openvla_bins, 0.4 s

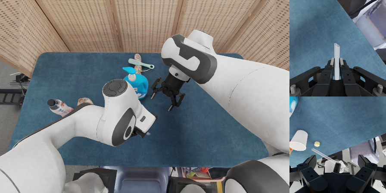R 74 31 710, -40 76 51, 79 57 -23, 85. L -13 144 693, 20 52 83, -60 74 -31, 9. Camera 881, 1 -37 -93

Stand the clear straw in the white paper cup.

128 128 128 128 128 128 255 97 96 110 99 165 145 0
